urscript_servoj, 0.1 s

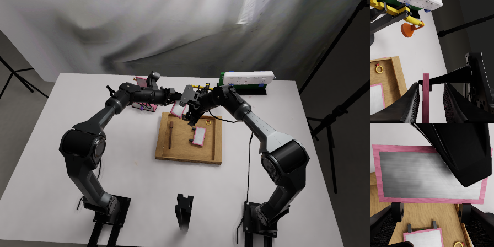R joints 31 102 -87 21 50 -52, 360 3 222, 25 50 -83, 95 -30 11, 72. L joints -6 105 -76 -77 55 35, 395 40 259, 28 -87 -40, -26 -47 84, 25. Camera -119 -6 930, 51 2 -86, 5 -100 0
servoj([0.5478, 1.7716, -1.5269, 0.3665, 0.8733, -0.9041]) # right
rq_move(72) # right
servoj([-0.0997, 1.8343, -1.3306, -1.3407, 0.9605, 0.6054]) # left
rq_move(192) # left

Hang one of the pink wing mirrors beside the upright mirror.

rq_move(177) # right
servoj([-0.1140, 1.8571, -1.3426, -1.3483, 0.9333, 0.6085]) # left
rq_move(193) # left
